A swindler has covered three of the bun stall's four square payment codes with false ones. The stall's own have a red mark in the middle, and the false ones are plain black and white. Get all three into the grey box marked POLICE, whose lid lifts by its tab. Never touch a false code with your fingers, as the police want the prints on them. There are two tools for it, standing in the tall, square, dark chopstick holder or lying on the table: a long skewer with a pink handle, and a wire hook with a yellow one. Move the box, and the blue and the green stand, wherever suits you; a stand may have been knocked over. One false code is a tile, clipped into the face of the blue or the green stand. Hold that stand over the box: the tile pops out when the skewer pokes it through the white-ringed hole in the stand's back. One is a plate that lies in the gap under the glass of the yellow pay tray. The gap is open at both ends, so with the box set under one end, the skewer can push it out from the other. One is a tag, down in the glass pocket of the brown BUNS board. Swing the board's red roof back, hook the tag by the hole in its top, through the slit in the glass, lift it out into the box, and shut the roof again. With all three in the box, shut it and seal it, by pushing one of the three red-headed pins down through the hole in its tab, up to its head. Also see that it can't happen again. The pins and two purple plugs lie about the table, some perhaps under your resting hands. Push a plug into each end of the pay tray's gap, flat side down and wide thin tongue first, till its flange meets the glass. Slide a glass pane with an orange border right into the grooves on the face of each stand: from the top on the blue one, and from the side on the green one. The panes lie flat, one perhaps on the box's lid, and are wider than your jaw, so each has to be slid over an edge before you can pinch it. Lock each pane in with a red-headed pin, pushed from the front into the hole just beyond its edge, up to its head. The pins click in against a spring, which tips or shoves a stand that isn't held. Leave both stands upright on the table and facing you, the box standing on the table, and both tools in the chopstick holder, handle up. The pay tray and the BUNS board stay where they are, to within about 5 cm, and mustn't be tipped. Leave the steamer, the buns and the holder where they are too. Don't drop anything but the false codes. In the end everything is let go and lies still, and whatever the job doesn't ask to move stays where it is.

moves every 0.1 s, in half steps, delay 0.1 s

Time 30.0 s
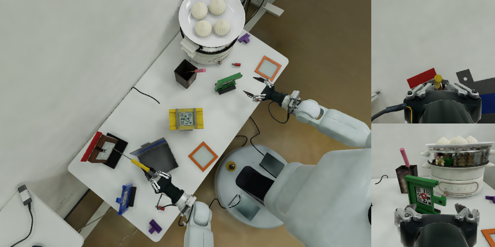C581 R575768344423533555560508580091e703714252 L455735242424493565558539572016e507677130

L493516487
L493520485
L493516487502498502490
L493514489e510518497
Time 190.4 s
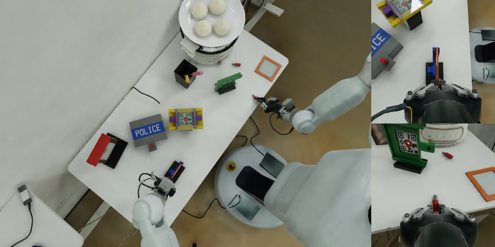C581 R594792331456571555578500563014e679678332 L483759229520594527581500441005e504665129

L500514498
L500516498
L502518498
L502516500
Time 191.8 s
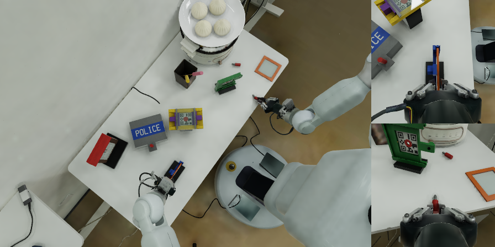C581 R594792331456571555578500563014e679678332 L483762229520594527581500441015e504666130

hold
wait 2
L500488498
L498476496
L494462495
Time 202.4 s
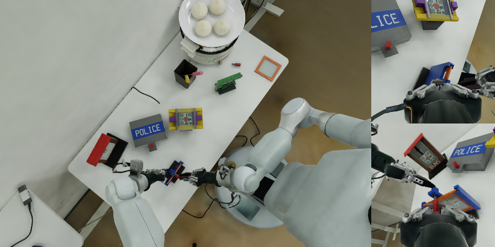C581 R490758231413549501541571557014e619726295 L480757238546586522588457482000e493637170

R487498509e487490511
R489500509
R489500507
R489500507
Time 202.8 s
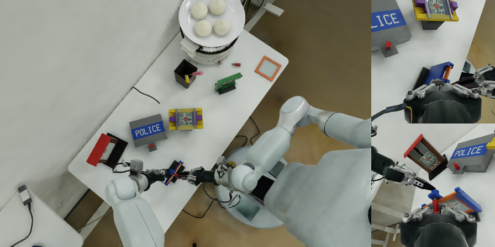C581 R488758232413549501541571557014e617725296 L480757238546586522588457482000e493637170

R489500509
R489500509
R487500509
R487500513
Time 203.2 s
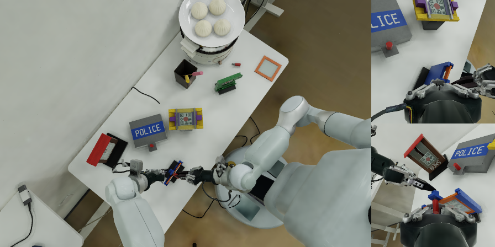C581 R487758232413549501540571557014e616725297 L480757238546586522589457482000e493636170

R487500515
R484500517e487490509 L506502501
R484500519e485488511 L506502501
R487500515 L506502501
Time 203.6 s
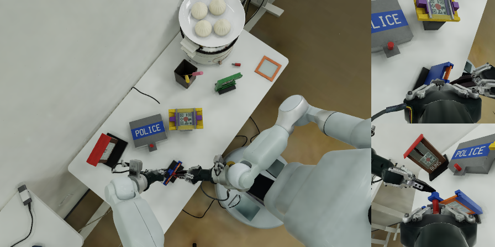C581 R486758233413549500540571557014e615724297 L479757238545586522589458482000e493636170

R486500517 L508502499
R484500519 L510502499
R500500500500500500490 L510502499
R500500500 L512502499
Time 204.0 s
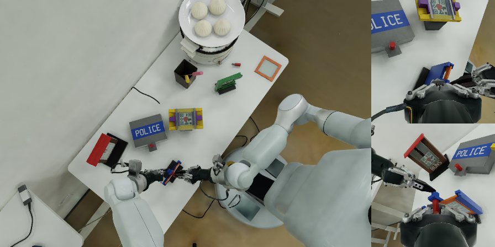C581 R485758233413549500540571557014e614723298 L478757238545587522589458483000e493636170

L512502499
L512502499
L512502499
R502500500 L510502499
R504500498 L510502499
R504500498500500500516 L510502499
R502500500500500500516 L508502501
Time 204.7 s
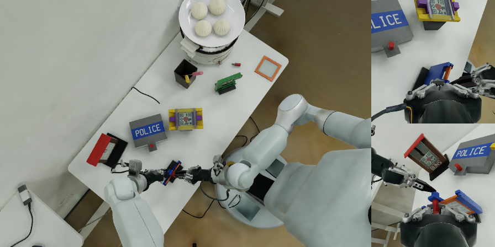C581 R485758233413549500540571557014e614723298 L479757238546586522589458482000e493636170

R500500500500500500513 L506502501
hold
R502504504
R502504504
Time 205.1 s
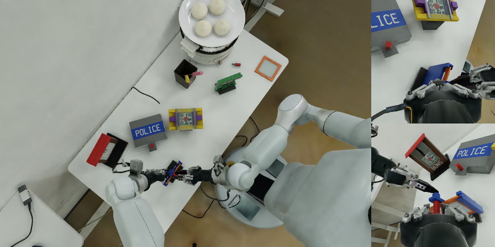C581 R485757232413549499540572557027e614723298 L480757238546586522588457482000e493637171

R502504502
R510500503 L491500505
R520494502 L487500509
R530484499 L477490508
R531474491 L471482507
R523480490 L475484508e503488514
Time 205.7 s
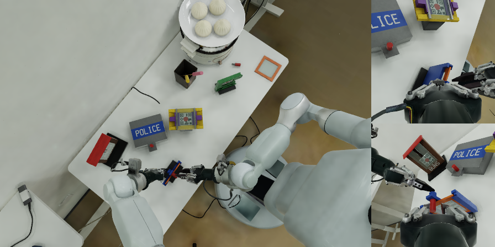C581 R490756234413550501541571557028e617723300 L478756239547586521588456482000e493637173

R515484491 L480482504e503484512
R513486493 L480480496
R513486493 L480480498
R511488493 L482482498
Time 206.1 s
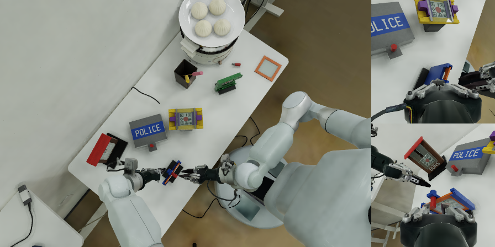C581 R493754234413550501541571557028e618723301 L476753239547586521588456482000e493635174

R511488491 L482484498
R511488491 L482484498
R509488491 L484482498
R507490493 L486486499
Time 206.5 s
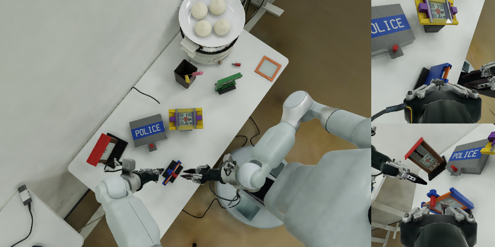C581 R495753234413550501541571557028e619723301 L475751239547586521588456482000e493634174

R503492492 L488494501
R501492492e493494505 L490498499e501492506
R501492492e493494505 L492498499e501492506
R499490494 L490496499
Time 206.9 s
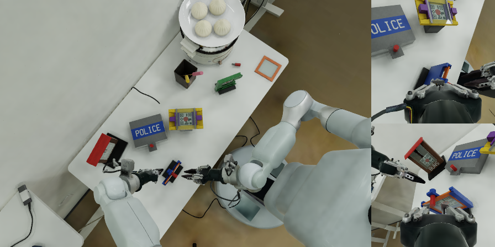C581 R495753233413550501541571557028e619723302 L475751238547586521588456482000e493633174

R499492494 L492494503
R498494496 L494496503
R498496498 L496498502
R500496498
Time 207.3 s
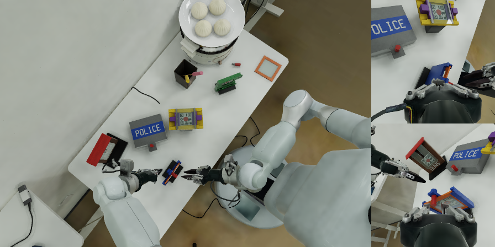C581 R495752233413549500540571557028e619723302 L474750239547586521588457482000e493633174

hold
hold
hold
hold
R511500515502498500512
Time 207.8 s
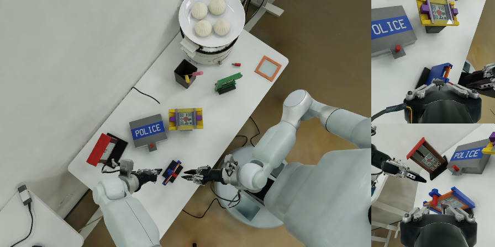C581 R495752233413549500540571557028e620722304 L474750239546586522588457482000e494633174

R519498532502498500512
R529498551504498498509
R536494560504496500500
R538492566504496500500
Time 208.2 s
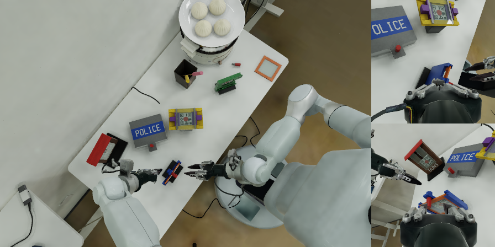C581 R500752239413549499539571559040e625720308 L474750239546586522588457482000e494633175

R538496570506496499500
R536492570506496501500e569474539
R538494570508496499500e573472537
R540500568508494499500
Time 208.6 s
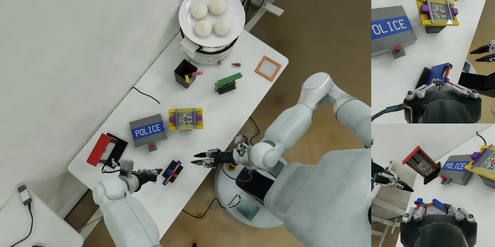C581 R507750251413549497536568563040e637713318 L474750239546586522588457482000e494633175

R538498568508492499500
R537500574508492497500
R535494572510492499500
R535496574512492499500e568452527
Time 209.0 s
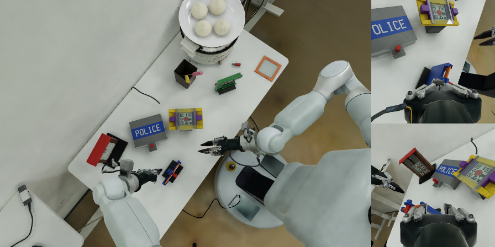C581 R516750265414551493532564570040e651703326 L474750239546586522588457482000e494633175

R537498572512492499500e566450520
R537500572510492499500
R540502570510490497500
R535498574514490497500
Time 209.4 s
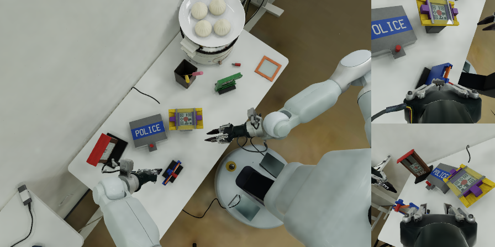C581 R522750275415552490527559576040e662694331 L474750239546586522588457482000e494633175

R535498574514488499500
R533498573514488499500
R534504582516490498500
R535500578516488498500
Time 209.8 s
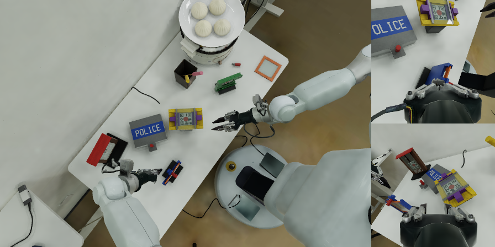C581 R530749289417553486519551584040e672681333 L474750239546586522588457482000e494633175

R535502578516488498500e545458496
R533500579516488498500e541462494
R537506574514488497500
R537506576516486498500
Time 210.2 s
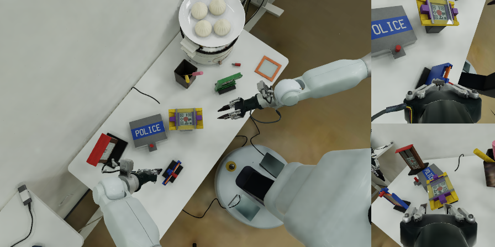C581 R536749300419556483510543589040e679673333 L474750239546586522588457482000e494633175

R535504578516486498500
R533500579516486498500
R533502577518486498500
R533502577518486498500
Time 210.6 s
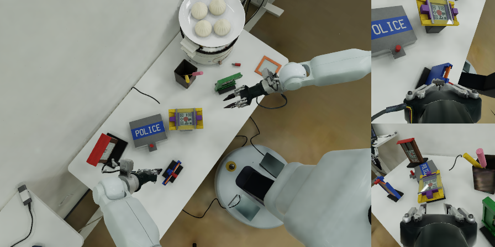C581 R544750313422559479499534594040e684667332 L474750239546586522588457482000e494633175

R533504573518484498500
R531504577518484498500
R531504577518484498500
R531504577518484498500
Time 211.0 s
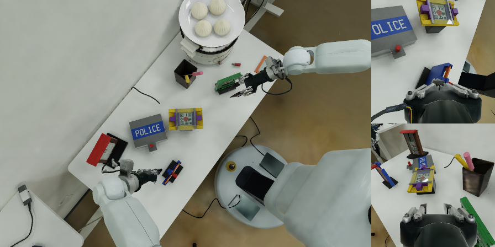C581 R551751326426563476487522597040e686663332 L474750239546586522588457482000e494633175

R529504575518484498500
R525502571518484498500
R520500560516486500500
R515500550512490499500
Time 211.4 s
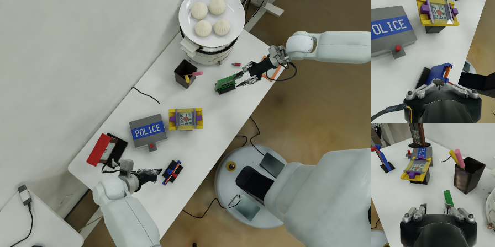C581 R557752340431567474473509596040e686662332 L474750239546586522588457482000e494633175

R507502529506496499500
R502500522506496501500
R504500520506492501500
R508500525506494501500
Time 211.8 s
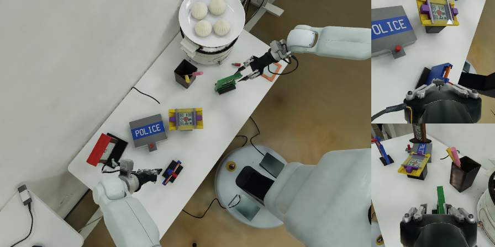C581 R559753344432569474469505595040e686662332 L474750239546586522588457482000e494633175

R504500520506496501500
R504500516504496498500
R504500516504496498500
R502500518504496500500
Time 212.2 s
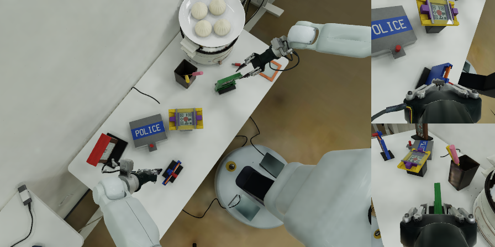C581 R561753348433570474466503594040e685662332 L474750239546586522588457482000e494633175

R502500516504496500500e500512498
R499500512
R500504502
R502506498
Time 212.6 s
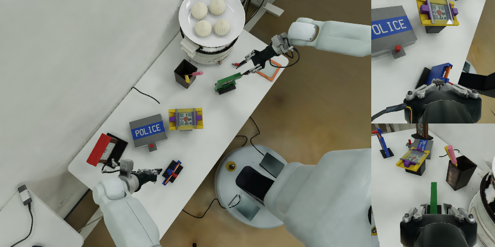C581 R561753351434570474464500593040e685663332 L474750239546586522588457482000e494633175

hold
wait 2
R492512497
R483522492
R477528488
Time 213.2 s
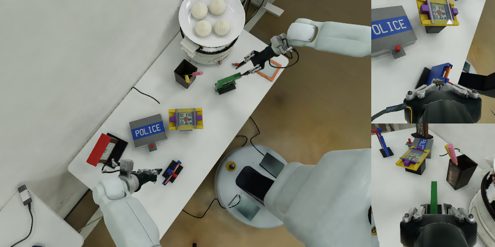C581 R560754350434570474464500593040e684665333 L474750239546586522588457482000e494633175

R479528488
R483526490
R491516493
R495514493
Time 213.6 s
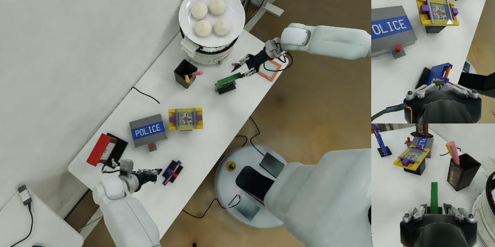C581 R556758348434570474464500593040e681668334 L474750239546586522588457482000e494633175

R494514495
R492516495
R492516495
R492514495
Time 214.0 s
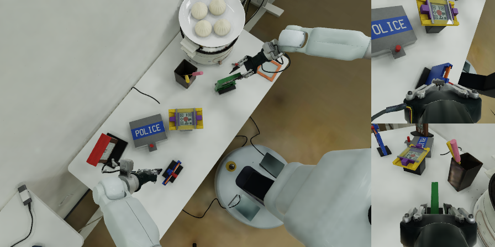C581 R555761348434570474464500593040e680670334 L474750239546586522588457482000e494633175

R493514493
R496510496
R500508498500500500460
R502504500500500500460
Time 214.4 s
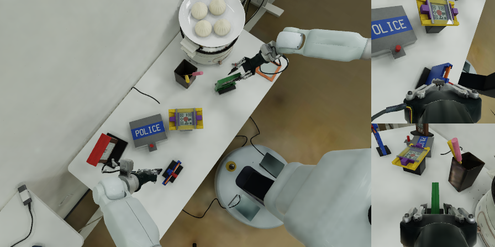C581 R553762347434570474464500593035e679671334 L474750239546586522588457482000e494633175

R500504500500500500472
R500502500500500500483
R500502500500500500483
R500502500500500500483
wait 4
R502484500
R502464500
